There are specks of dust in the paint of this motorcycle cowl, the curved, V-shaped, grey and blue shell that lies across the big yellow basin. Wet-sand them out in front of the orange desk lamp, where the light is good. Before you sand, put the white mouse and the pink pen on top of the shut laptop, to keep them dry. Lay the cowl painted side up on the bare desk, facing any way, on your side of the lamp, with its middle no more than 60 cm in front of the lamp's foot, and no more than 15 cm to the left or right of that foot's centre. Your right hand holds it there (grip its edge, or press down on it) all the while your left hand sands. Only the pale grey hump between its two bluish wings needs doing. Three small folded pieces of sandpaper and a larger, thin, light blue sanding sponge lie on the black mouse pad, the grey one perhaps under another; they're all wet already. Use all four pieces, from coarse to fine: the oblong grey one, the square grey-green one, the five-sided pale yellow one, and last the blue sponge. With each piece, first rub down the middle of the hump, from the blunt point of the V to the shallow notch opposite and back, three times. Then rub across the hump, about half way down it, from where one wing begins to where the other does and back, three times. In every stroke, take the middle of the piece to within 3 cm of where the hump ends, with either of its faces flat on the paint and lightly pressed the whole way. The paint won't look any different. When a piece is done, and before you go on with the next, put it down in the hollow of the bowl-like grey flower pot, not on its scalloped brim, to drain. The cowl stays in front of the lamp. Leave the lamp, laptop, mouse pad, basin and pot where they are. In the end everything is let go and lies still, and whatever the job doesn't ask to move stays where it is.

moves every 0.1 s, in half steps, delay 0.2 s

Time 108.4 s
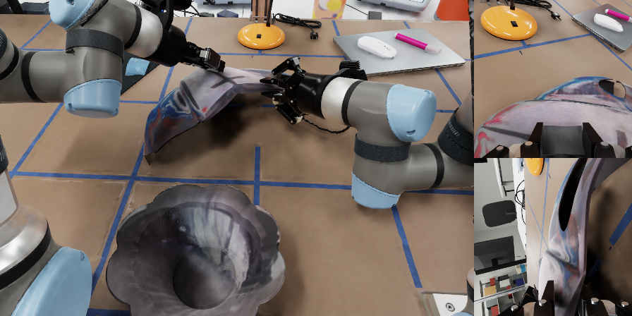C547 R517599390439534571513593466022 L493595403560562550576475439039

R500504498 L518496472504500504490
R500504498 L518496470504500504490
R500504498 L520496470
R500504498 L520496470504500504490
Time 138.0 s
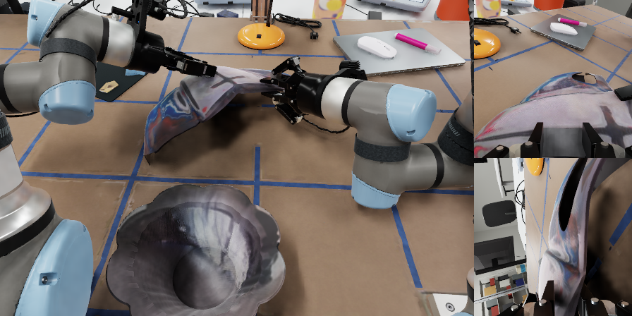C547 R517599390439534571513593466022 L490595400579550536552477418039

R500504498 L523504512487498517490
R500504498 L521504512487496517490
R500504498 L519506512487496517490
R500504498 L521508512487496517490
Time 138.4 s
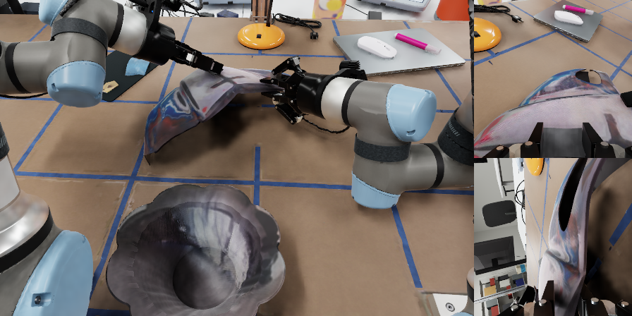C547 R517599390439534571513593466022 L493595402574558534555477420039

R500504498 L527510516484496521490
R500504498 L530512518484496523490
R500504498 L536514523480496528490
R500504498 L536514521482496526490
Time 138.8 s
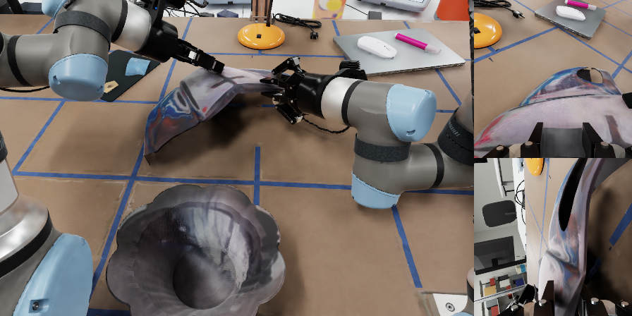C547 R517599390439534571513593466022 L494595403572561533556477421039

R500504498 L534514519482496524490
R500504498 L540516523480496526490
R500504498 L532512517484496521490
R500504498 L527512514487498517490
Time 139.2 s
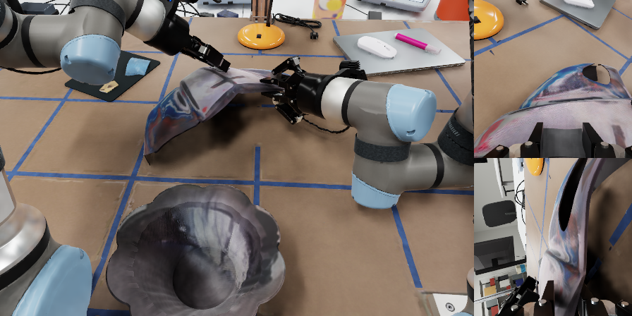C547 R517599390439534571513593466022 L497596405566569530559477423039

R500504498 L523512514489498513490
R500504498 L521514512491498511490
R500504498 L521514512491498511490
R500504498 L519514510493498509490
